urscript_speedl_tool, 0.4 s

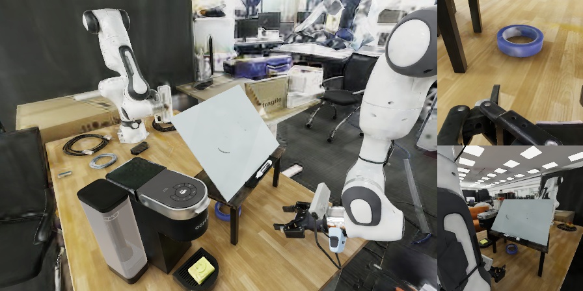R 190 636 587, -78 40 48, 52 1 85, 89. Camera 698, -1 50 87, 100 3 0

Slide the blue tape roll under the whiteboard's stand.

speedl(in_tool([-0.006, -0.001, -0.026, 0.00, -0.03, 0.02]), a=5)
rq_move(0)
